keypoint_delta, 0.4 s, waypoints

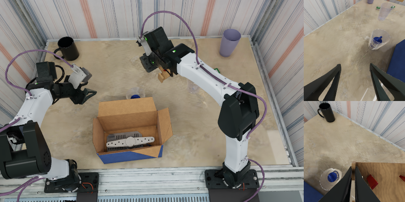R -22 711 600, -36 72 60, 82 -7 57, 7. L -258 780 506, 58 65 50, 66 0 -75, 60. Camera 936, -1 87 50, 100 1 0

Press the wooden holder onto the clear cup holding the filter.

R436482515513496515503496505 L499501500498500502505499496
